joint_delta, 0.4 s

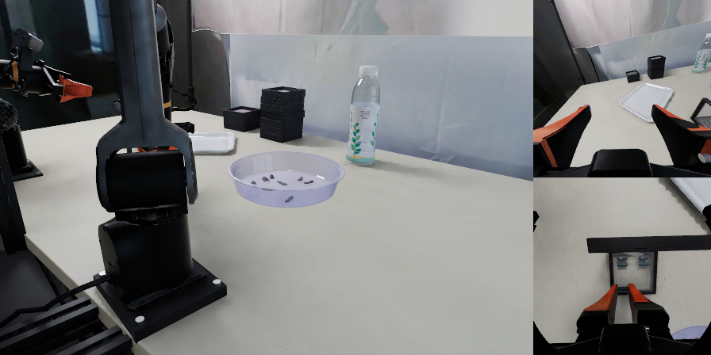R joints 62 107 -60 9 40 -38, 187 8 37, 1 17 -99, 100 -6 0, 21. L joints -2 0 -1 3 16 6, 170 294 177, 98 3 -21, -1 -98 -17, 100. Camera -194 -637 289, 69 63 -36, 67 -74 0

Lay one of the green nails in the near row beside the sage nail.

R500497493505506498497
